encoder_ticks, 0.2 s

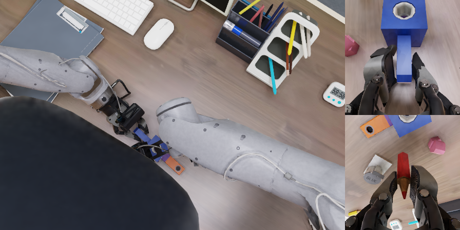R joints 10 -76 -28 -108 -34 -43 55, 275 -12 123, 0 1 -100, 57 82 0, 18. L joints 39 -40 9 -83 75 -30 31, 235 92 25, -14 -87 -47, -99 16 0, 19. Camera 194 -44 967, 15 9 -98, 54 -84 0
2166,1185,1730,820,1666,1563,2677,18,2495,1591,2146,1099,2900,1703,2397,19

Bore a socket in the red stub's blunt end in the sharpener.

2165,1225,1734,841,1568,1468,2599,0,2495,1591,2146,1099,2900,1703,2397,0
